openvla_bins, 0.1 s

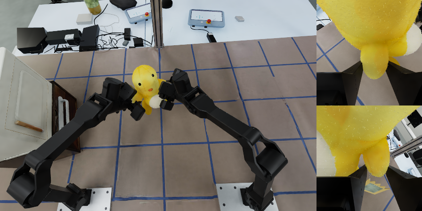R 36 -95 717, -45 -39 80, 38 -90 -22, 29. L -104 -29 690, 47 -19 86, 72 65 -25, 37. Camera 808, -5 -42 -91

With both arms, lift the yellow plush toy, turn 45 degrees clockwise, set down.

132 131 126 128 134 141 0 129 124 130 128 134 141 0
